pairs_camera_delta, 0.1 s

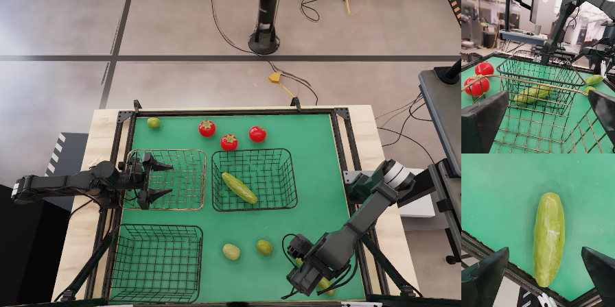R 248 349 875, 5 48 88, 72 -63 30, 72. L -202 83 923, 100 -3 9, 7 82 -57, 80. Camera 1033, -1 -43 -90

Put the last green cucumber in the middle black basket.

R: position x=+9 y=+5 z=+1 rotation rx=-1.1 ry=+2.1 rz=+0.2 grip=+1 | L: position x=+0 y=+0 z=+0 rotation rx=+0.0 ry=-0.1 rz=+0.0
